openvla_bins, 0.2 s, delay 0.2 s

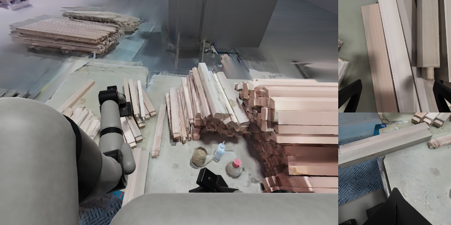R 72 245 508, -75 16 65, 41 -65 63, 0. L -248 5 815, -15 21 97, 97 -17 18, 88. Base. Camera 681, 1 -70 -71

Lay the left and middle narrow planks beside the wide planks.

128 128 128 128 128 128 0 128 128 128 128 128 128 252 136 127 128
